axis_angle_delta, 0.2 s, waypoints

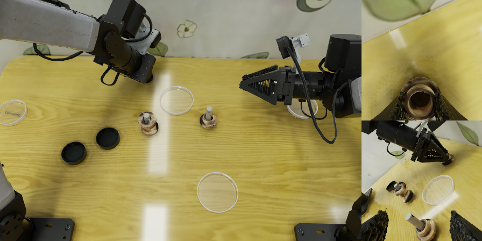R 303 -131 109, 20 97 -16, 75 -25 -61, 57. L 406 110 23, 44 -22 -87, -44 -90 0, 28. Camera -86 1 564, 54 2 -84, 2 -100 0

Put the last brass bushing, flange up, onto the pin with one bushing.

right position: 2.5 0.6 1.6; rotation: 0.18 0.97 -0.18 28.7; gripper: 5.8
left position: 0.0 0.0 1.5; gripper: 0.0
